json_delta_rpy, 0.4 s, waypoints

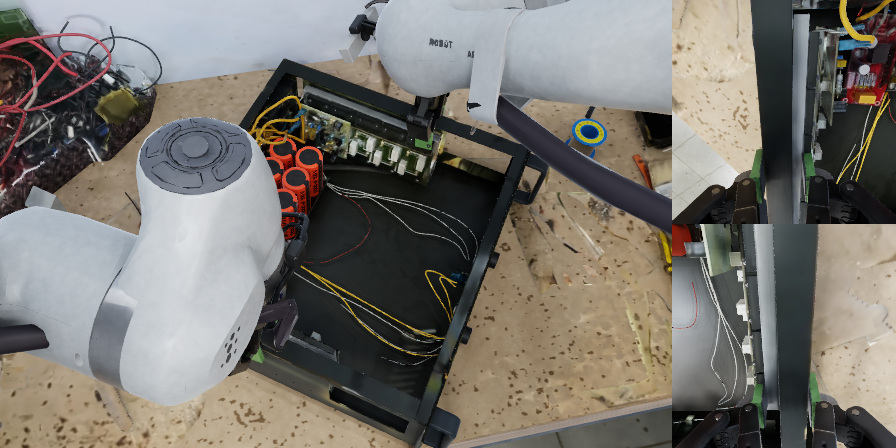R 693 -190 102, -3 -2 -100, 83 -56 -1, 37. L 442 70 116, 0 0 -100, 83 -55 0, 34. Camera 204 30 771, 48 -9 -87, -19 -98 0

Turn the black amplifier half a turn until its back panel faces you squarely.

{"right": {"position": {"x": 10.5, "y": 12.2, "z": 28.0}, "rotation": {"roll": 0.4, "pitch": -1.2, "yaw": 0.2}, "grip": 0.00}, "left": {"position": {"x": -0.3, "y": -12.2, "z": 28.0}, "rotation": {"roll": -0.2, "pitch": 0.0, "yaw": 0.1}, "grip": 0.00}}
